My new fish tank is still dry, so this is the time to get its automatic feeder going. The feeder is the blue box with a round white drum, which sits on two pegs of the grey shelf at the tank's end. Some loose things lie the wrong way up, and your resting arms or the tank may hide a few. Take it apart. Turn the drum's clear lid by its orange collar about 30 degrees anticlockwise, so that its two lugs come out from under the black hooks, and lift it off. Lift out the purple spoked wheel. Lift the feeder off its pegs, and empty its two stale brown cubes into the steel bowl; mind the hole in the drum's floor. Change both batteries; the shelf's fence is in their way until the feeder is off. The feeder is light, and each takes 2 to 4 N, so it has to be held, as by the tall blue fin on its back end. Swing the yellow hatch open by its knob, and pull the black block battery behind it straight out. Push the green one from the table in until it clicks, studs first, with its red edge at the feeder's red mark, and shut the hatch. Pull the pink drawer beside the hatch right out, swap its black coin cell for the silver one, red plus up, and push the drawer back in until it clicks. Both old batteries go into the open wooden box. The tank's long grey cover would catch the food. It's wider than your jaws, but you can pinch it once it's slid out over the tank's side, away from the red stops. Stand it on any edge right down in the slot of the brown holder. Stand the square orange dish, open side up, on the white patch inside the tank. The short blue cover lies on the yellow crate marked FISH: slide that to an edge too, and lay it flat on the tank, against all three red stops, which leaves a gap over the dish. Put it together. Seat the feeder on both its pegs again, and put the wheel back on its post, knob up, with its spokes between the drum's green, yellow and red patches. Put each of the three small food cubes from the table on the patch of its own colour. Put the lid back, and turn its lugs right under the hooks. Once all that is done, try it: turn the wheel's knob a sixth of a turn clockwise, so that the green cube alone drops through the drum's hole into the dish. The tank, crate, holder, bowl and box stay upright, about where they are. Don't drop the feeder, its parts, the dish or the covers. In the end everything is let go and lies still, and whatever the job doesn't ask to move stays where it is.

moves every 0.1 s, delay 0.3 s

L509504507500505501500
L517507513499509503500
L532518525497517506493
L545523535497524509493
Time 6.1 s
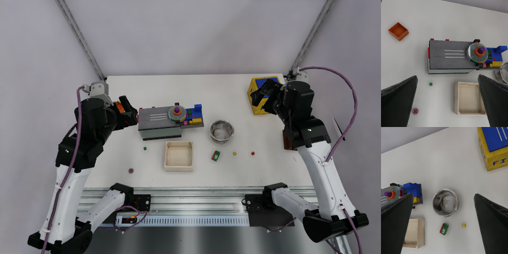C560 R563654374492537593592538493086 L438652357505541591597477505085

L555531542495530511489
L559534545495533512494
L560533545495534512490
L560534544495535512493
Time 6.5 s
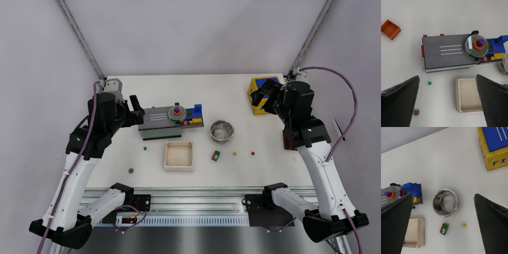C560 R563654374492537593592538493086 L445661363513549586598483494078

L559527542497535510490
L559520544498535509494
L554512542501531506493
L548509539502527505500
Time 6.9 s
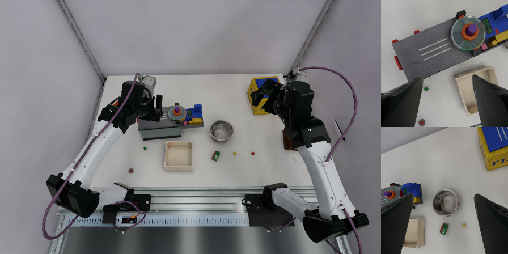C560 R563654374492537593592538493086 L461680376528567569594494467067

L535506528504519502500
L526503521506513500500
L517500512506508498500
L514498510506506497500
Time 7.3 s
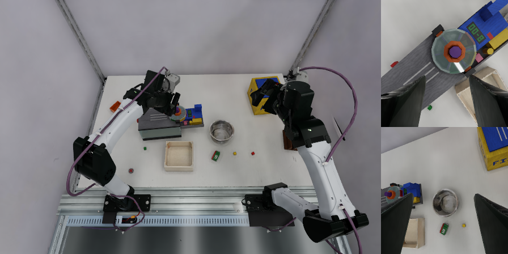C560 R563654374492537593592538493086 L476692389538576553582499443059

L512500506504505497500
L510505503502504498500
L509505501502504498500
L509502501502504498500
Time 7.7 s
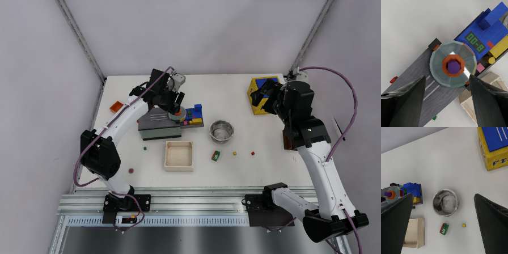C560 R563654374492537593592538493086 L478694392539575554580501440059

L509498502502504498500
L509495502503504498500
L509495502502504498500
L509495502502504498500
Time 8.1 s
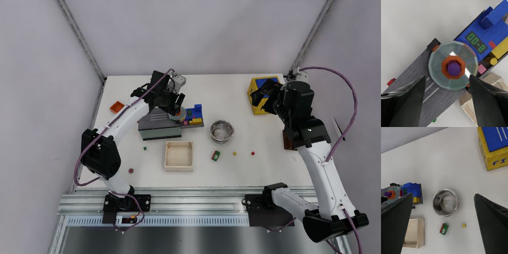C560 R563654374492537593592538493086 L478696392539575553580501440059

L508496502502503498500
L506496502502502498500
L504495502
L502496502
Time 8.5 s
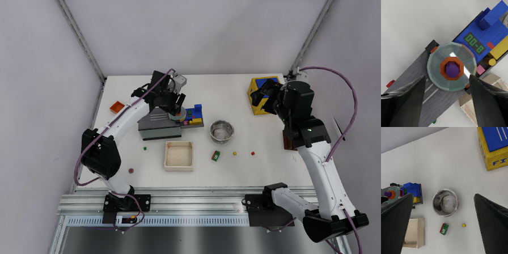C560 R563654374492537593592538493086 L479696392541575553579501438059

L500497501
L500498500
L500498501
L500498501
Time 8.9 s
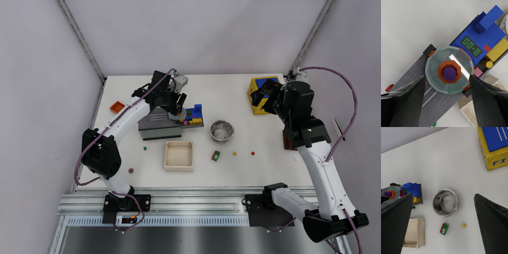C560 R563654374492537593592538493086 L480695392543573553578500437059

L500498501
L500498500
L500498500
L500498501
L499498501
L499498500
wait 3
L501505501
L503509503
L504513503
L504517502
L502521500497500502500
L501526498496500502500
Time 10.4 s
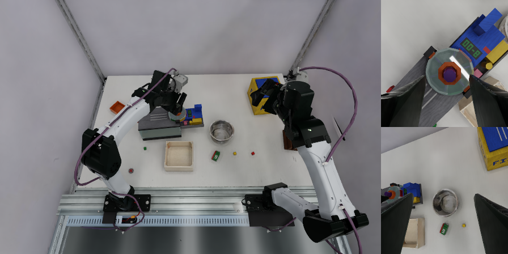C560 R563654374492537593592538493086 L481695393543572554578501437059

L499525497495500503500
L499525496495500503500
L499524496495500503500
L499521495496500502500
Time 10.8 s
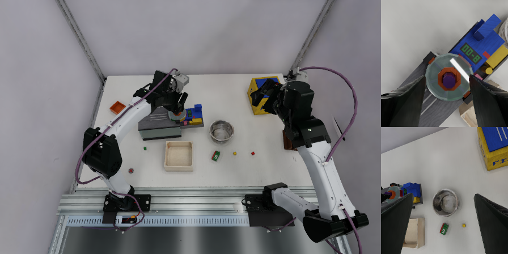C560 R563654374492537593592538493086 L482696394544571555577501436059

L498520495496499502500
L498518495496499502500
L498516495497499502500
L498515496497499502500
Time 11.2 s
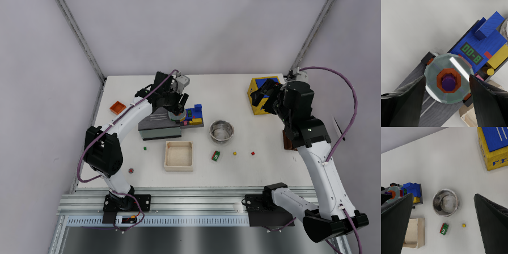C560 R563654374492537593592538493086 L482698394544572554577501436059

L498516496497499502500
L497514496497499502500
L498510498
L498505499
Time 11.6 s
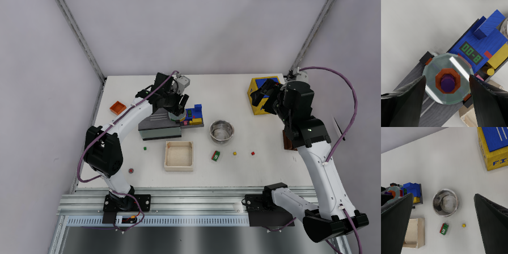C560 R563654374492537593592538493086 L482699394543573553577501436059

hold
hold
hold
L500499500500500500460
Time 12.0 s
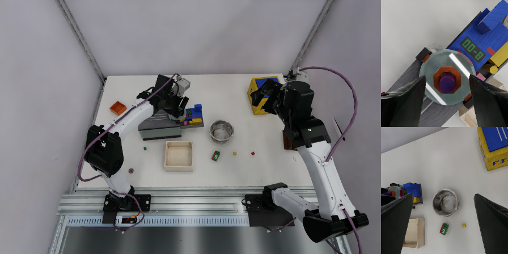C560 R563654374492537593592538493086 L482702393542575552577500436059

L500499500500500500460
L500499500500500500460
L500499500500500500463
L500499500500500500463
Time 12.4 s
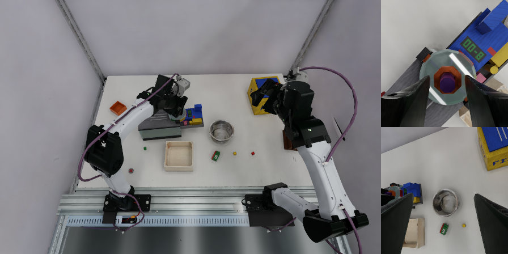C560 R563654374492537593592538493086 L482702393542575552577501437043

L500499500500500500463
hold
hold
hold
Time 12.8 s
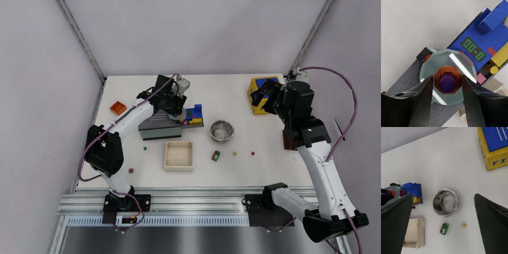C560 R563654374492537593592538493086 L482702393542575552577501437038

hold
L497499502500490500490
L494499504501479501490
L493499504501472501490
L491500503500469500490
L490500502500469500490
L491500501500469499490
L493500500500473500490
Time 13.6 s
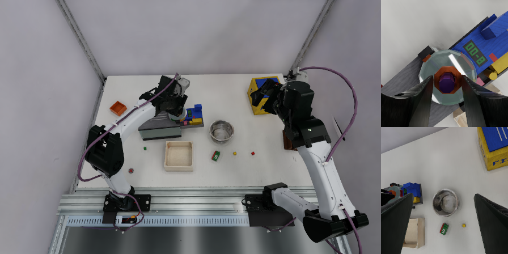C560 R563654374492537593592538493086 L482702394533575557586501449038

L494500500499477500490
L497500501499483499490
L499499501499488499490
L499500500499493499490
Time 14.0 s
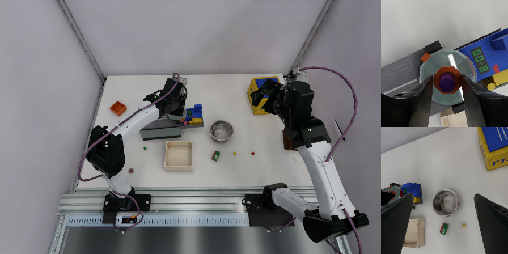C560 R563654374492537593592538493086 L481702394518574564596501473038

L499500500499496500490
hold
hold
hold
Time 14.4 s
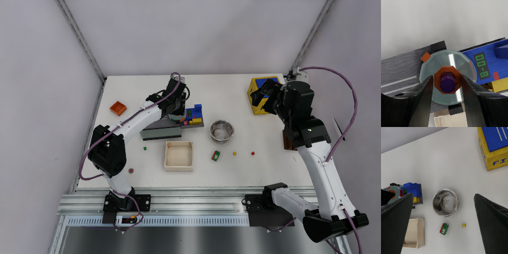C560 R563654374492537593592538493086 L481702394512574566599499483038

L500499499
L500497500
L500496500
L500495502501500500490
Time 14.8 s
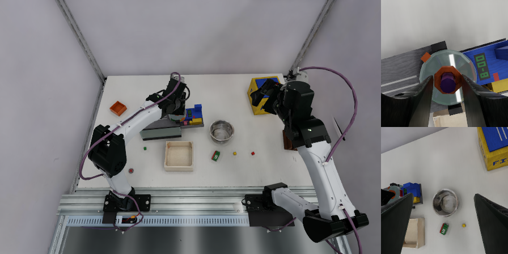C560 R563654374492537593592538493086 L481702394511574566599499485038

L500493502
L500491502503500499490
L500489502503500498490
L500488502504500498490
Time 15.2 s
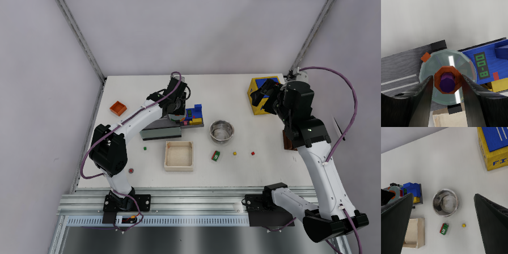C560 R563654374492537593592538493086 L481702394510575565599500485038

L499486502504500498490
L499484502504500498490
L499483502505500497490
L499481502505500497490
L499479502506500497490
L499477501506500497490
L499476501506500496490
L499474501507500496490
L499472501507500496490
L499471501507500496490
L499471501507500496490
L499471501507500496490
L499470501508500496490
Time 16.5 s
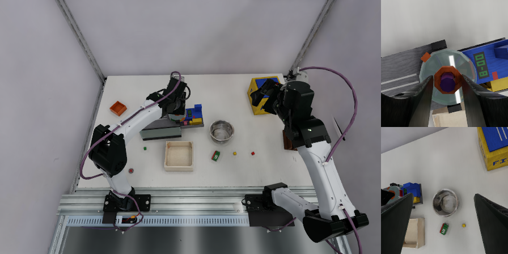C560 R563654374492537593592538493086 L481701394510575565599499486038

L499469501508500496490
L498469500508501496490
L497470500507501496490
L496461498507500496490
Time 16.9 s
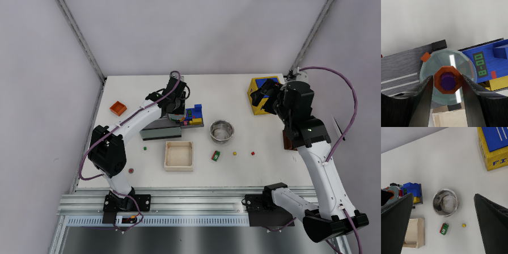C560 R563654374492537593592538493086 L481700394511574566599499486038

L495451496508500496490
L491444496508499496490
L487441495509498495490
L464454492507495496490
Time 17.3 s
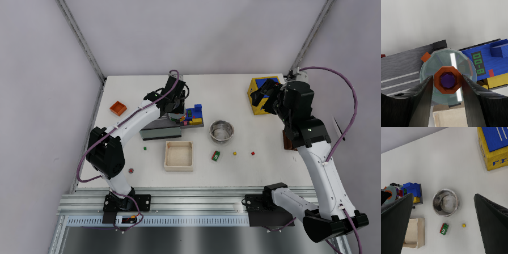C560 R563654374492537593592538493086 L480696393511573567599498486038

L441468490504493498490
L419481488502490499490
L408491486499490501490
L411497483498492502490
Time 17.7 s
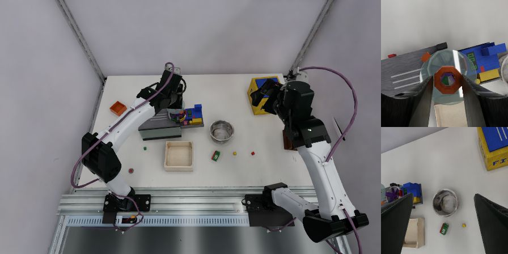C560 R563654374492537593592538493086 L478685392513569571599495487038

L416498483498494503490
L419499485499495503490
L419498486500496503490
L421506490502496504490
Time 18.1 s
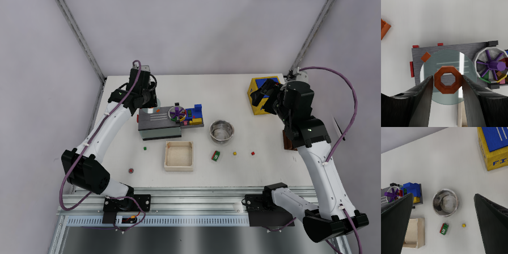C560 R563654374492537593592538493086 L449681390500570571600494505038

L424515494503496505490
L439535499505498505490
L451547507508499505490
L471558512510502505490
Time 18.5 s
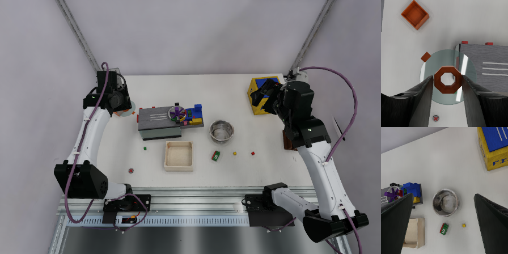C560 R563654374492537593592538493086 L421683386489573568598497519038

L483560516512503505490
L492560519513504504490
L494563519511504503490
L495553517509503503490
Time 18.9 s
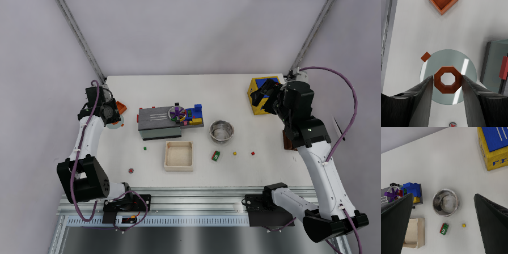C560 R563654374492537593592538493086 L407704382483576563596499527038

L495541514508503503490
L494523514510503503490
L494514513510503503490
L495511510508503502490
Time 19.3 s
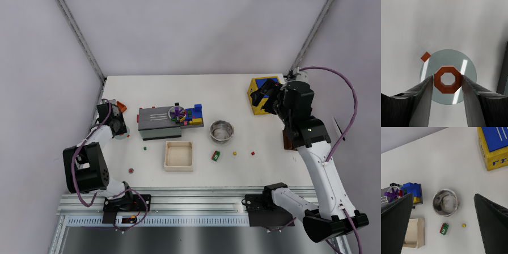C560 R563654374492537593592538493086 L407730381484577561597500526038

L495511508506503502490
L496510505505503502490
L497509502504503502490
L497505501504503502490
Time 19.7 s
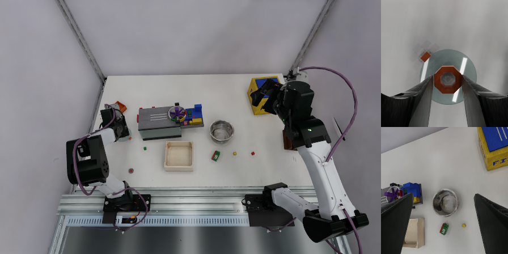C560 R563654374492537593592538493086 L407735383483575564597500526038

L497502501503503501490
L497501500503503501490
L497501499502503501490
L497501499502503501490
